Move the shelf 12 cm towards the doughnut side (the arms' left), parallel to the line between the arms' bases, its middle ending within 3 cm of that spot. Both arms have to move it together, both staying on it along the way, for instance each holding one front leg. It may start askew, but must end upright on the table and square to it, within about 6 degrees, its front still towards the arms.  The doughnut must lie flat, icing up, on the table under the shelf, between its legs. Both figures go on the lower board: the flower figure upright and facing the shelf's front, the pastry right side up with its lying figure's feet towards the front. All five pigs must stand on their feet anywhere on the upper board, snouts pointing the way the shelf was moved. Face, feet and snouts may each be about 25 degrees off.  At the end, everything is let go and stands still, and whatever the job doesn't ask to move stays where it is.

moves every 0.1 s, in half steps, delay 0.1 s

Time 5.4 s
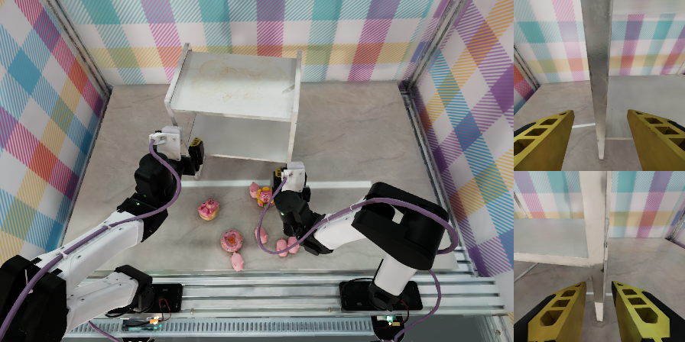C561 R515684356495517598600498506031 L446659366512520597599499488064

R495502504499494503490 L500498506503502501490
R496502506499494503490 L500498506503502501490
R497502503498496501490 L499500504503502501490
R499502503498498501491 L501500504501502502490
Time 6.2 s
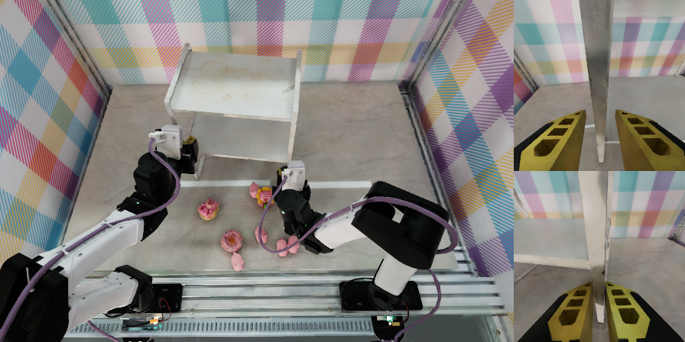C561 R514684356493517598600498507012 L446659367513519597599499487033

R498502501500500500505 L500502500498500501490
L499504498498500501490
L500502500498500501490
L500502500500500500490
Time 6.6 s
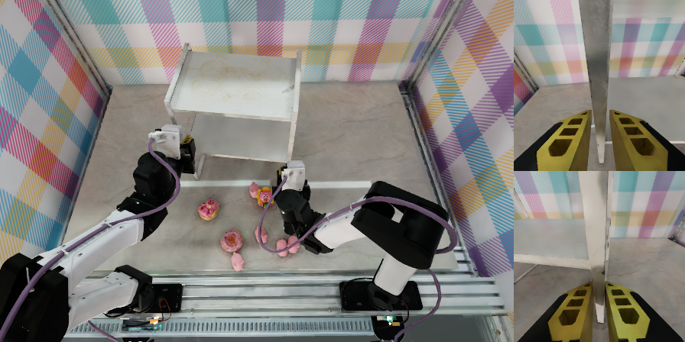C561 R514684356493517598600498507012 L446659367513519597599499487018

L500502500498500501491
L500502500498500501494
hold
hold
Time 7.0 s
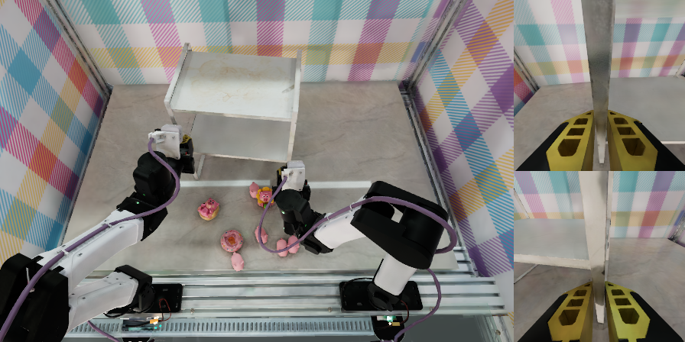C561 R514684356493517598600498507012 L445659367513519597599499487012

hold
R489500500497498499500 L492504496498500501505
R480500503497496499500 L485506493496500501500
R464500506497494499500 L467504490496498501500
R453500510497490499500 L455504486497496503500
R438500511497488499500 L441504483497494503500
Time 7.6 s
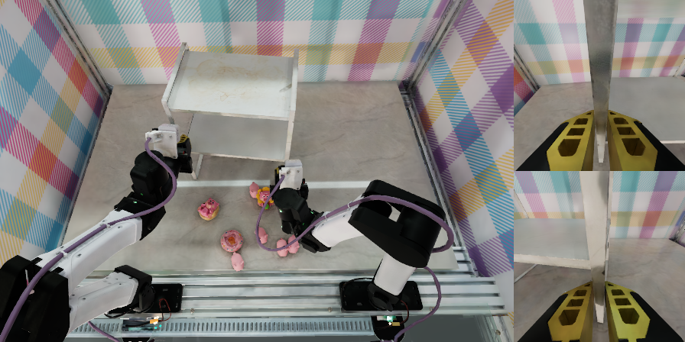C561 R511684358492517598600498509012 L442659368512520597599498488012

R433500509497486499500 L436504480499492503500
R429500508497486499500 L433504477501492502500
R429500508498486501500 L433502477503492501500
R432500507498488501500 L435502478505490502500
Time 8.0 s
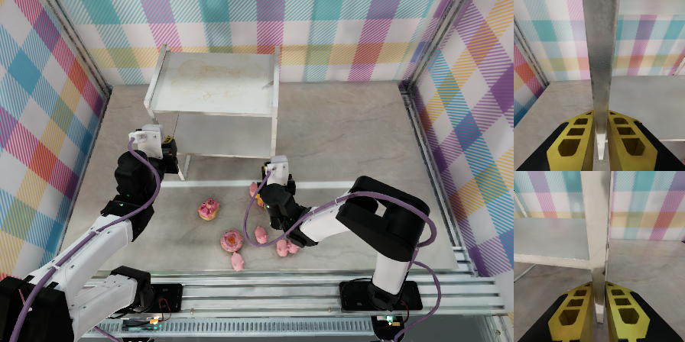C561 R503684360487517598599497513012 L433659367508522597600498492012

R437500507498488501500 L440500479505490502500
R448502503498490501500 L449500482505490502500
R456502503499492503500 L454500482505490502500
R471502497499494503500 L469500485505494502500
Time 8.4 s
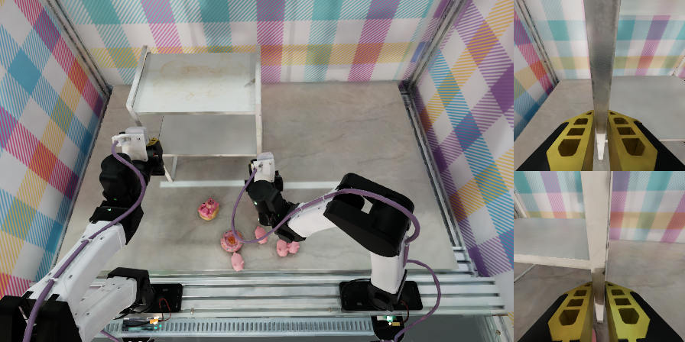C561 R494684362483517597598497518012 L424659365503522598600497497012

R482502496 L480500486505496502500
R489502493 L487500488505496502500
R492502494 L490500489505496502500
R492502494 L488500489505496502500
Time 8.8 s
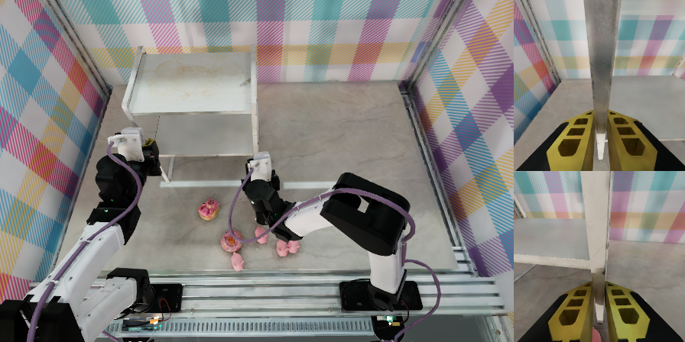C561 R492684363482517597598497519012 L422659365502522598600497498011

R492502494 L488500489505496502500
R492502494 L490500491505496502500
R494502496 L492500494
R497502497 L495500498
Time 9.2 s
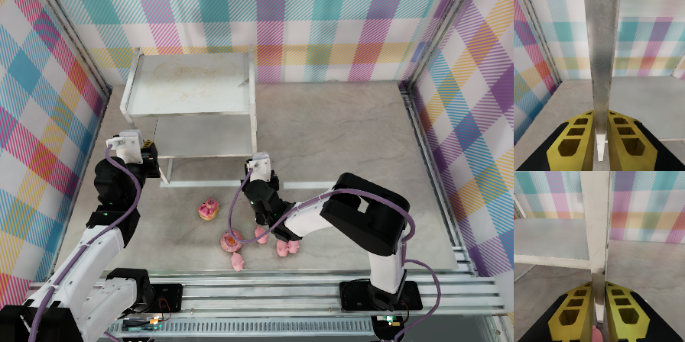C561 R491684362481517597598497520012 L422659363502520598600497499012

R497502497
R497502497
R497502497
hold
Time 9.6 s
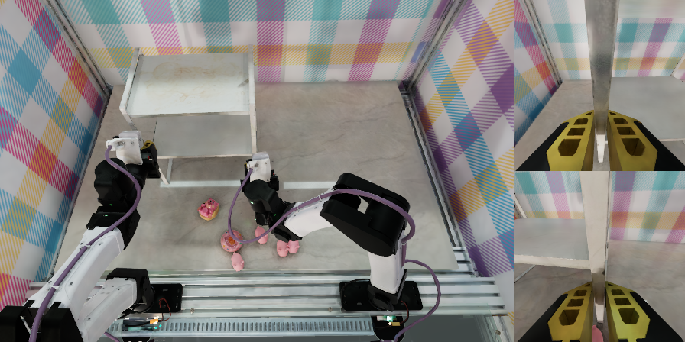C561 R491684362481517597598497520012 L421659363502519598600497499012

hold
hold
R499502498498500501532 L498500501501498502533
R499502498498500501532 L498500501501500502533
R504500501501500496518 L500502500499500498518
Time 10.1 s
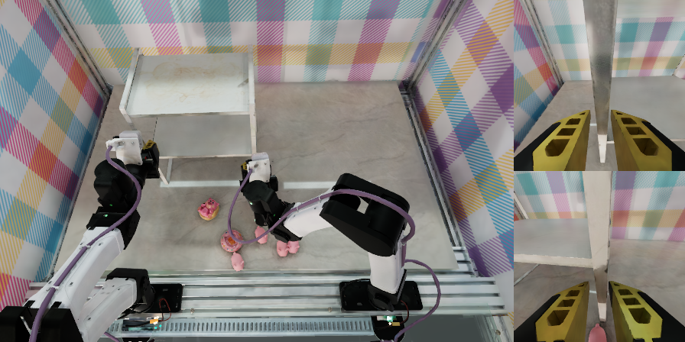C561 R490685361479518596598500521034 L421658363501519598600500499034

R513496508502504495500 L504504501
R514494510504504494500 L506504500498502494500
R513496508504504494500 L506504500498502494500
R515494495502506495500 L505514485492502494500
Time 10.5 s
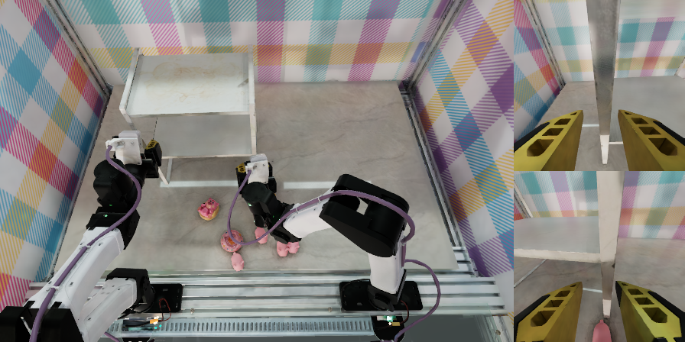C561 R489685361478519596597501523043 L420658363500518598600501500043

R519492483503508497500 L505522473488502496500
R527492463501508496500 L509526452483504495500
R534494446501510496500 L516532442482508496500
R528492418497508492538 L523532433482522496540
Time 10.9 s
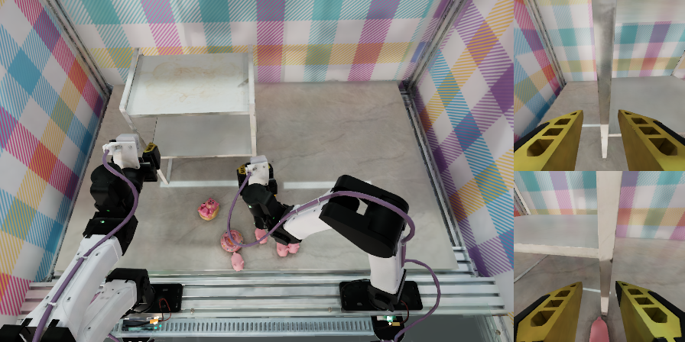C561 R490687357479521596597496522043 L420656358500518598600501500043

R521486404494510496538 L532534429480534497540
R497488389492506494519 L539534436480546498522
R479496380487504494500 L540534446483554500500
R446510389485500493500 L535542456481552500500
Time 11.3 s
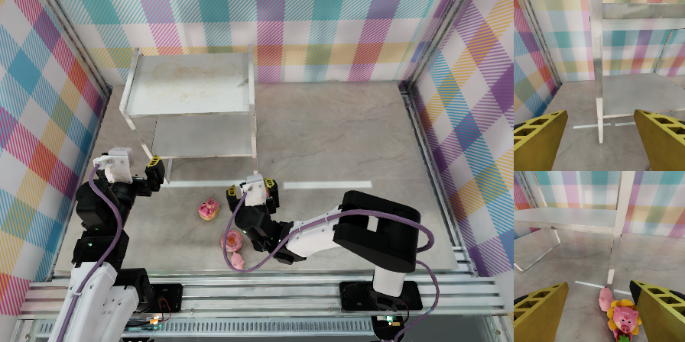C561 R486687339475526593596494527080 L421654348512516598599500488084

R418506404484496497500 L532540459482550498500
R403516434483494500500 L529536462485536499500
R403548453481492494500 L523526462491522499500
R427568485481490490500 L524522472493514498500
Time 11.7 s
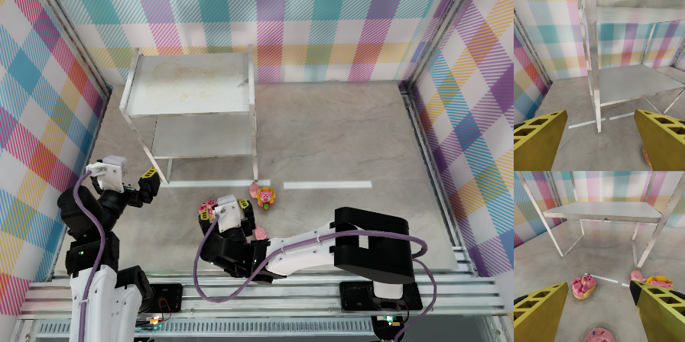C561 R468685327468531589594500534080 L420657345523521595597499477084

R440568504485488493500 L519520481493512498500
R468554518490494495500 L514522491490508497500
R484540527495500498500 L511526494488508496500
R495518523 L511526496489508498500
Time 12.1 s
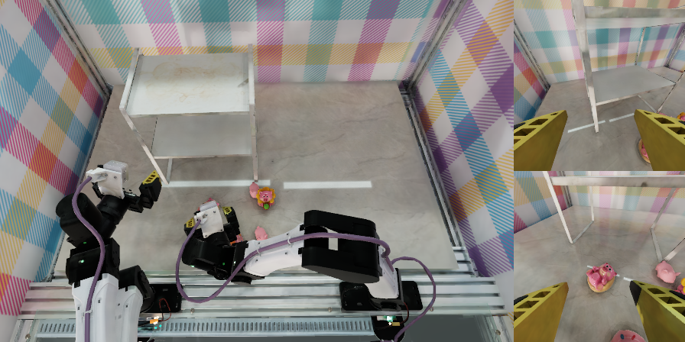C561 R459697327465540585592498539080 L422656342525518595597501474084

R496504514 L511524496489508498500
R494494506 L508522497490506497500
R493492505 L506516498493504498500
R495494504 L502508499
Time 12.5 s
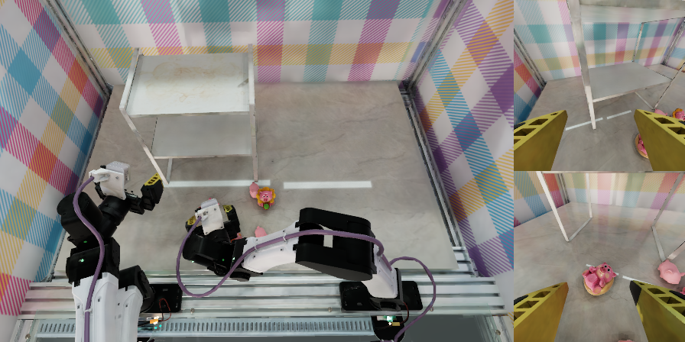C561 R459698328466540585592499538080 L423658342528521594596499472084

R495494504
R497496503
hold
hold
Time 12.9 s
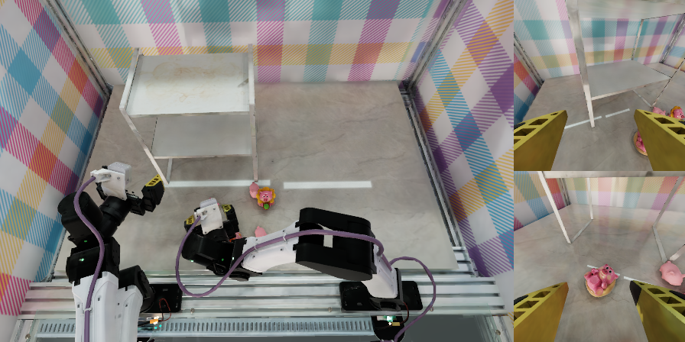C561 R458697329465540585592500538080 L423659341529523593596498471084

hold
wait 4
R491514522501500502500
R479530543502498506500
R479548550
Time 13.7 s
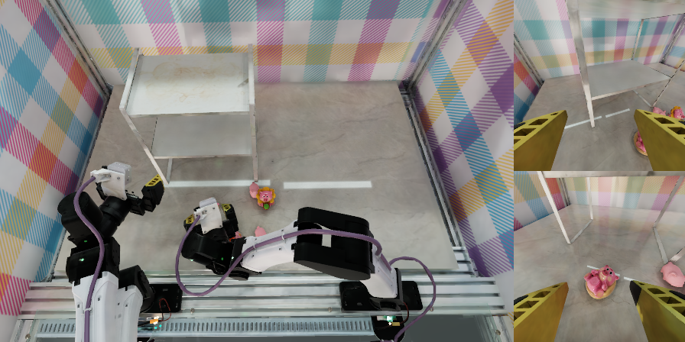C561 R458699332466538586593500537080 L423659341529523593596498471084

R485554541501496502500
R486542522498496501500
R485530512498496501500
R486512503499496503468
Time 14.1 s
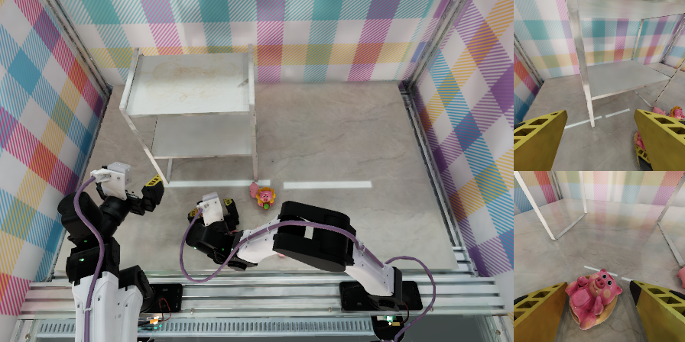C561 R458708338468539586593498536080 L423659341529523593596498471084

R489506498499494503468
R492502496499496503484
R495502498498496501489
R495502498496496501489
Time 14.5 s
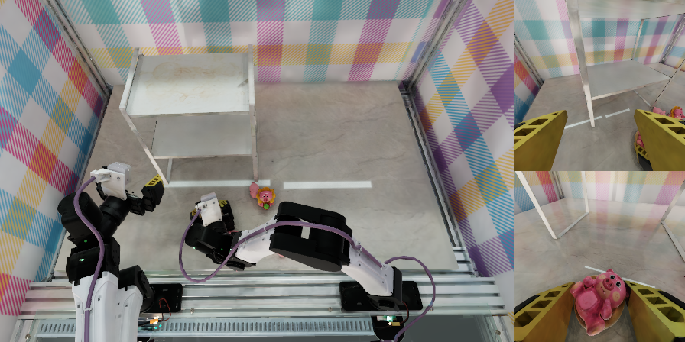C561 R457709338467539586593498536061 L423659341529523593596498471084

R495502498496496501489
R501496496497498497490
R504488494495498493490
R509458488495498493490
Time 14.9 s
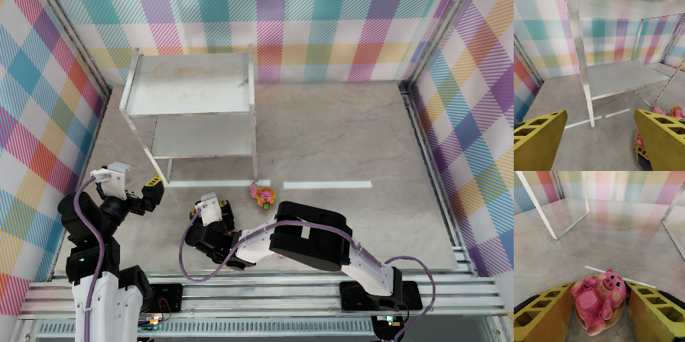C561 R457709338467539586593498537061 L423659341529523593596498471084

R512428485495498491490
R509402482497498499490
R500380483501500510490
R495400487502500512490
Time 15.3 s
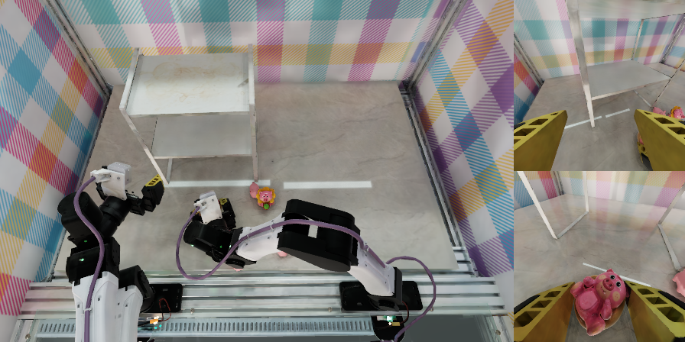C561 R458702338468542585593495538061 L423659341529523593596498471084

R497430486501500508490
R498454488
R500462489
R499458490501500508490
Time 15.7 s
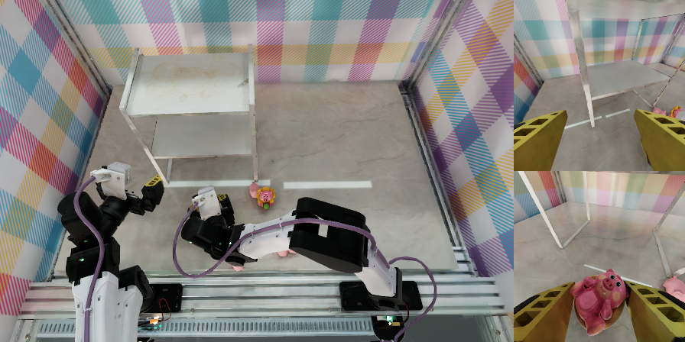C561 R458698338467541585592496538061 L423659341529522593596499471084

R496456489501500508490
R497458491501502510490
R498468494503502508490
R500484500
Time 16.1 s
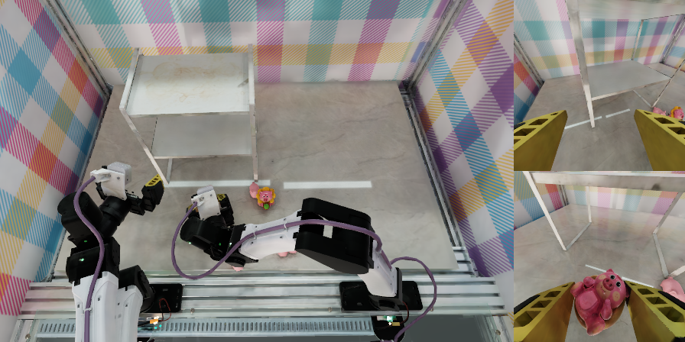C561 R457694336466541585592498539061 L423659341529522593596499471084

R503498503
R503502503
R503500503
R503500503
R503502503
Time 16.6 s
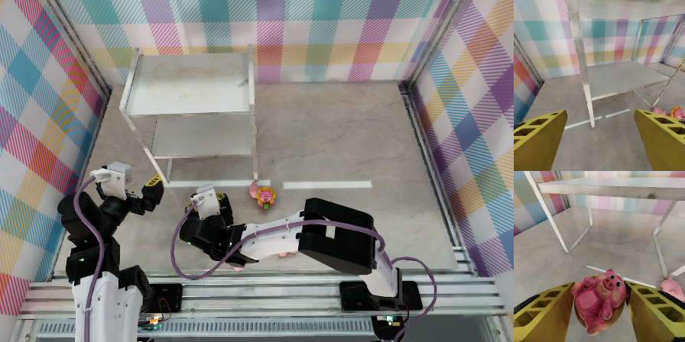C561 R457693336465540585592499538061 L423659341529522593596499471084

hold
hold
hold
hold
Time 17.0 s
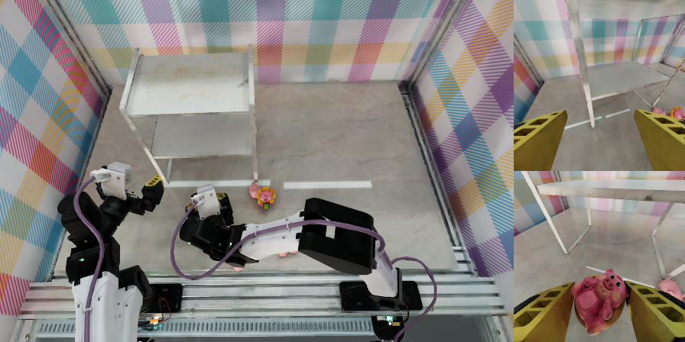C561 R457693336466539585593499537061 L423659341529522593596499471084

hold
R497480499503480501490
R496458495505462502490
R518440491504444501490
R534420488504434501490
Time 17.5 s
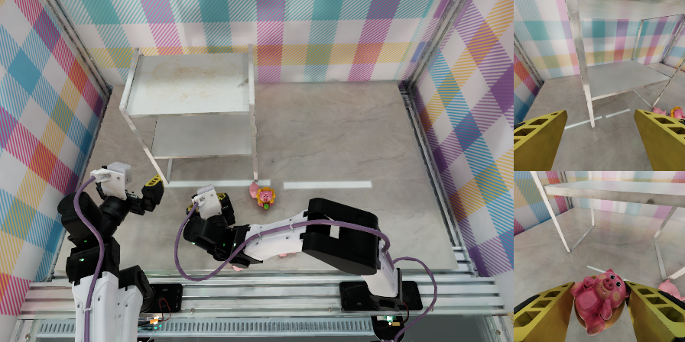C561 R458691335460540583589497545061 L423659341529522593596499471084

R547402496503430501490
R547396496503424501490
R528384513502428506490
R514384527504432505490
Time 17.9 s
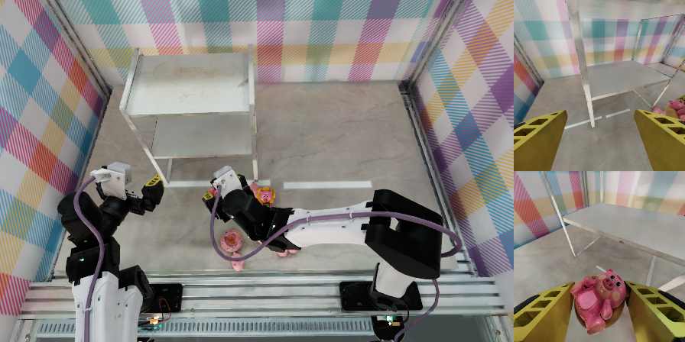C561 R469674339440537571576499565061 L423659341529522593596499471084

R473416543504442505490
R435434557506448506490
R413470548505458507490
R410520540503466501490
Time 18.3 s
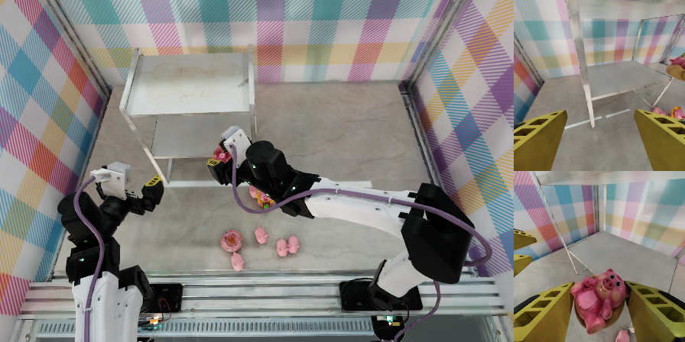C561 R469655352427529562565501576061 L423659341529522593596499471084

R429550521498474494490
R443544514499480496490
R461516503501484502490
R472500499503486503490
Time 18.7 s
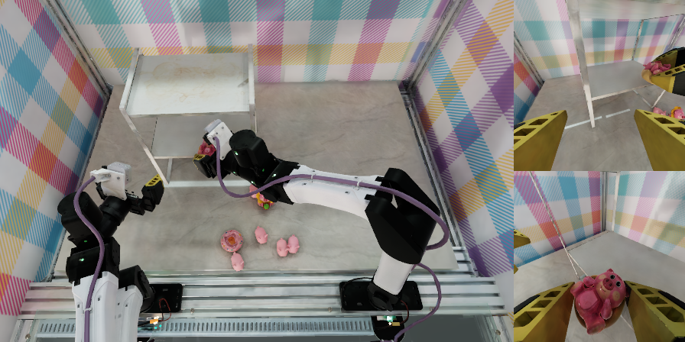C561 R460660358424532556560501580061 L423659341529522593596499471084

R479500495503486503490
R482504496503486501490
R483508495503486501490
R483508495503486501490
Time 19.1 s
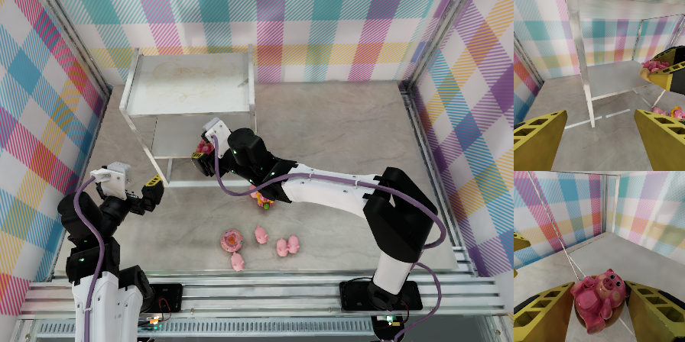C561 R459659358423531556559500581061 L423659341529522593596499471084

R483508495501488502490
R489502498501492504490
R492494501501494504490
R496488501
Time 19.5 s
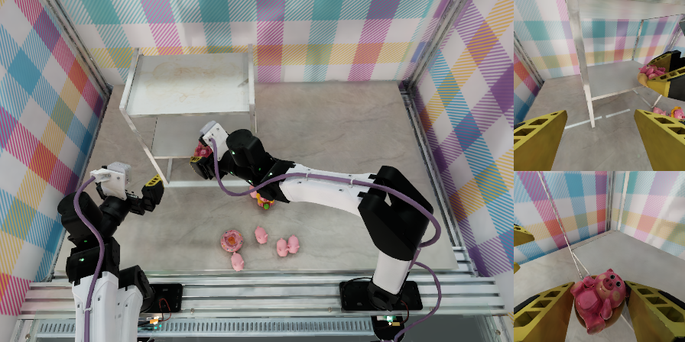C561 R458662357421533552555501583061 L423659341529522593596499471084

R499490503
R501496502
hold
hold
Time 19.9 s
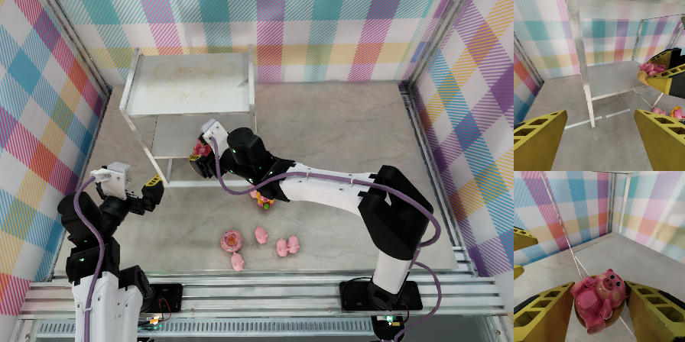C561 R457660357420531551554501584061 L423659341529522593596499471084

hold
R492506507
R482512515501502502490
R473520520
R469528521
R466530523499502498490
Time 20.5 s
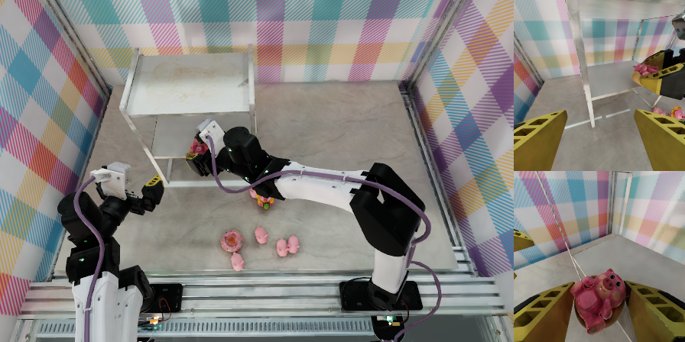C561 R454662359420530551554501584061 L423659341529522593596499471084

R464524525499502498490
R462516526
R464512523499502496490
R466512523
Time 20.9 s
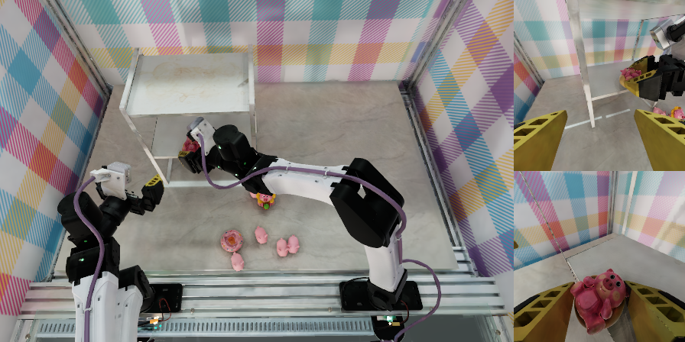C561 R447665364419529551554501584061 L423659341529522593596499471084

R469516519496502495490
R476526517495502491490
R479534514492502490490
R484534510492502490490
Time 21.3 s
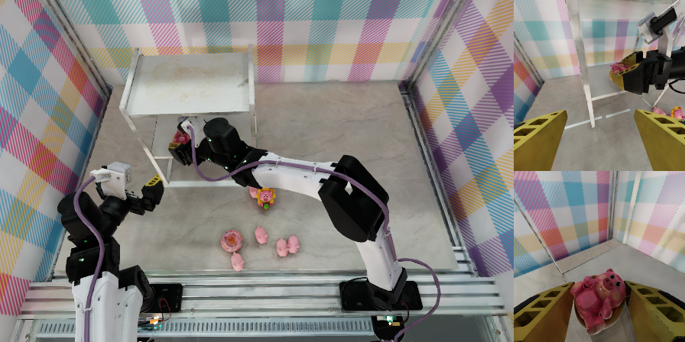C561 R441663368419526552554500584061 L423659341529522593596499471084

R486532507495502491490
R489532506495502491490
R491534505495502491490
R496534501495502491490
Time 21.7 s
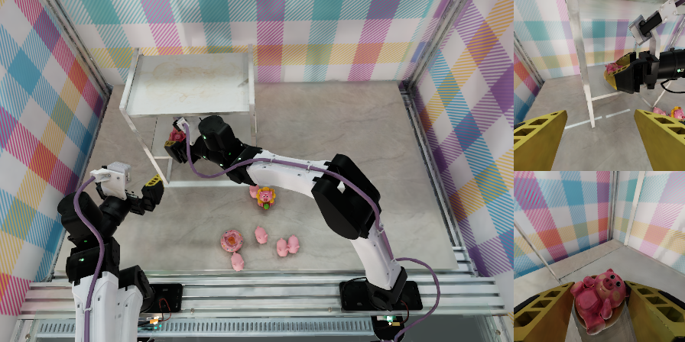C561 R439663370419526552554500584061 L423659341529522593596499471084

R499532498495502491490
R503528497495502491490
R503526497495502491490
R503526497495502491490
R503526497495502491490
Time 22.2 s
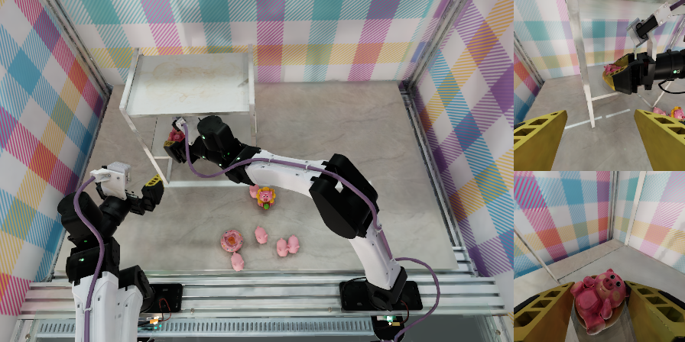C561 R439664370419527552554500584061 L423659341529522593596499471084

R504524499495502493490
R502520499495502493490
R502514499
R500506500
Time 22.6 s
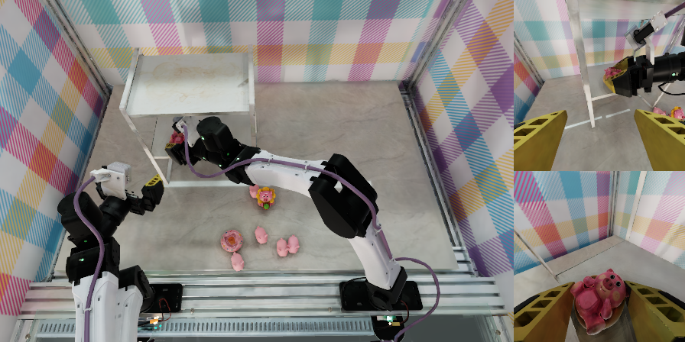C561 R439667370420531551554501584061 L423659341529522593596499471084

hold
R498494501
R500494500
hold
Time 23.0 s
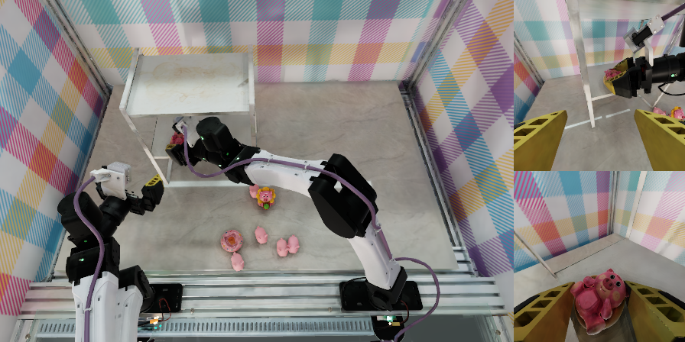C561 R439667370420531551554501584061 L423659341529522593596499471084

hold
hold
R499498498501500502528
R499498498501500502528
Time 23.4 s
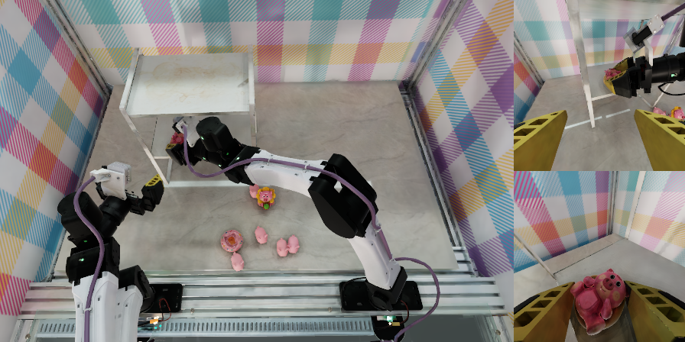C561 R439667370420531552555500584065 L423659341529522593596499471084

R499498498501500502518
hold
hold
hold
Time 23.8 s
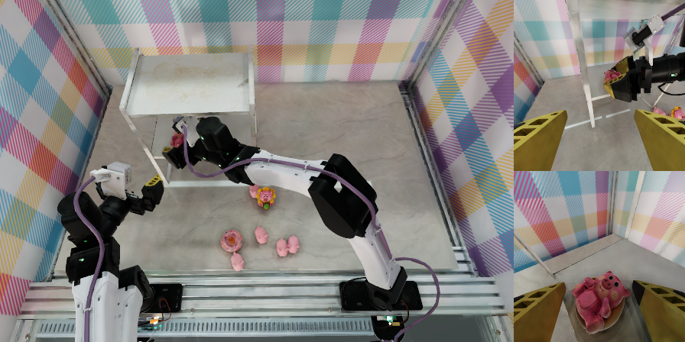C561 R439667370420531552555500584087 L423659341529522593596499471084

L525514481498518501500
L550528461498538501500
R510498492 L571546437498556501500
R521494486501500502500 L585566422494570502500
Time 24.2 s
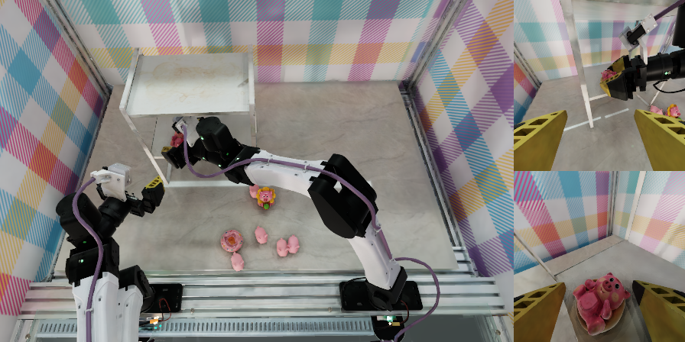C561 R439666370420530552555500584087 L426658339536521591593501463084

R538490476 L587586416491576503500
R553472469504502505500 L587590416490578501500
R558454471503510509500 L582588425489574500500
R555446481507518514500 L575584431489568500500
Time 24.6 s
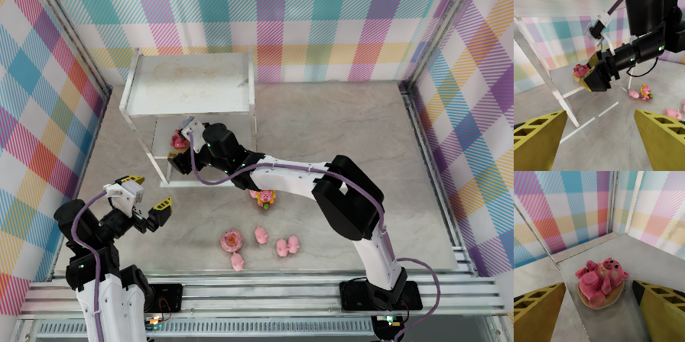C561 R445669366421531552555499584087 L435666331560524576577507436084

R550432491515532524500 L569576438490564501500
R549420494522542533500 L566566441492562503500
R562412484529554541500 L571558441494566502500
R579406477534562548500 L571544443499568503500
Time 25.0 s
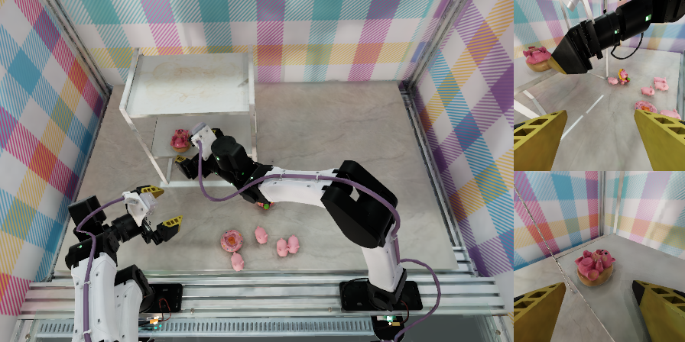C561 R450668363427523564565497576087 L441677327575532558560505420084

R600408459536564547494 L573538447499572503500
R615408447537564546494 L571536450499572503500
R632428437529556534500 L569534450494572502500
R643450431521550524500 L564534448493570505500
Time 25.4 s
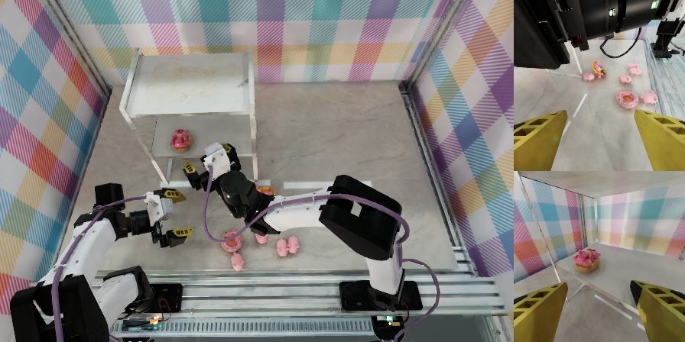C561 R462664352446501584584498554082 L453686323590538523523504403084

R650496445503540508500 L558530448492568507500
R649538460488530496500 L553530445488568508500
R638574488471524485500 L548530443484566510500
R622596504457518479500 L543528441482566510500
